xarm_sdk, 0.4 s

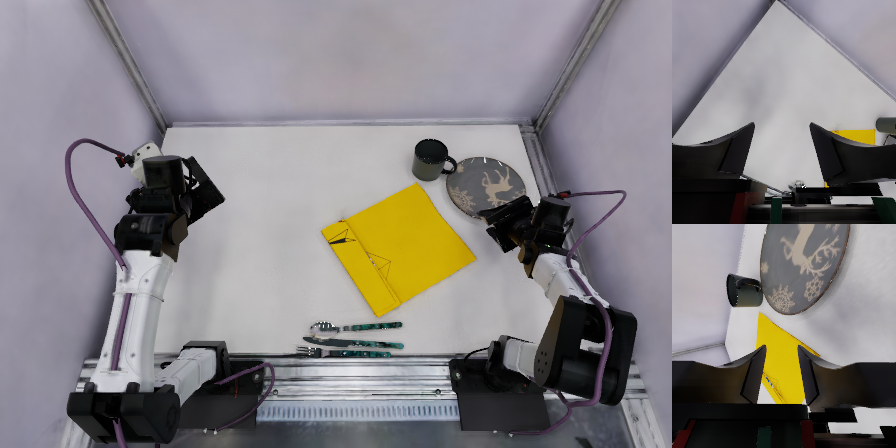R 339 -324 102, 81 8 -58, -47 -52 -71, 50. L 291 336 265, 74 28 -61, 49 -84 21, 89. Camera -169 26 956, 51 2 -86, 0 -100 -2
right.set_servo_cartesian([338.8, -324.4, 102.2, -129.3, -22.6, -67.0])
right.set_gripper_position(473)
left.set_servo_cartesian([290.8, 336.0, 264.8, 160.9, -49.8, 45.2])
left.set_gripper_position(850)

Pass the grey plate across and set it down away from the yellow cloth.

right.set_servo_cartesian([349.0, -364.2, 77.4, -123.0, -9.4, -79.9])
right.set_gripper_position(355)
